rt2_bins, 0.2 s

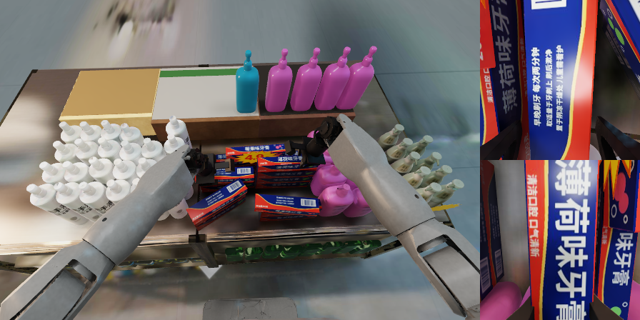R 601 -180 183, 1 26 -96, 100 4 3, 30. L 583 147 140, 26 -24 -94, -97 -5 -25, 63. Base. Head 0 58. Camera 161 61 934, 52 -2 -85, -2 -100 1

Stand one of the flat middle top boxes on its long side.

0 128 127 124 129 129 126 203 129 128 123 128 127 128 77 128 128 128 128 128
